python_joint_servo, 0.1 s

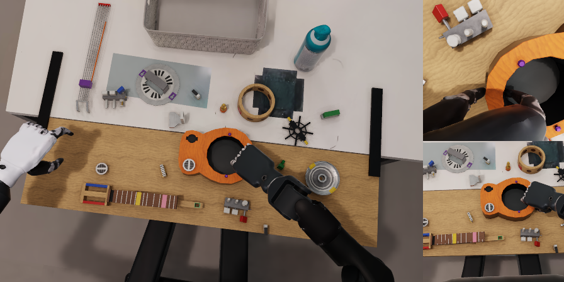R joints -47 -41 48 -5 -45 -13 37, 433 -108 40, -1 1 -100, 49 87 1, 23, tips -16 95 167, -16 143 177, -33 104 137, -39 104 115, -53 104 115. L joints -17 61 -1 -20 19 7 -38, 406 333 175, 5 -52 -85, 91 -33 26, 60, tips 41 96 150, 42 176 145, 50 116 106, 63 116 91, 86 113 82. Camera 297 -33 1038, 20 3 -98, 14 -99 0
right.servo_j([-0.818, -0.711, 0.829, -0.087, -0.791, -0.231, 0.653])
right.gripper.move(0.023)
right.move_thumb(-0.016, 0.095, 0.167)
right.move_index(-0.016, 0.143, 0.177)
right.move_middle(-0.033, 0.104, 0.137)
right.move_ring(-0.039, 0.104, 0.115)
right.move_little(-0.053, 0.104, 0.115)
left.servo_j([-0.295, 1.058, -0.012, -0.357, 0.335, 0.120, -0.655])
left.gripper.move(0.060)
left.move_thumb(0.041, 0.096, 0.150)
left.move_index(0.042, 0.176, 0.145)
left.move_middle(0.050, 0.116, 0.106)
left.move_ring(0.063, 0.116, 0.091)
left.move_little(0.086, 0.113, 0.082)

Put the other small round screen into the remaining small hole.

right.servo_j([-0.819, -0.712, 0.830, -0.087, -0.791, -0.230, 0.653])
right.gripper.move(0.000)
right.move_thumb(-0.017, 0.095, 0.167)
left.servo_j([-0.259, 1.054, -0.023, -0.325, 0.391, -0.056, -0.568])
left.gripper.move(0.044)
left.move_thumb(0.041, 0.100, 0.150)
left.move_index(0.042, 0.170, 0.146)
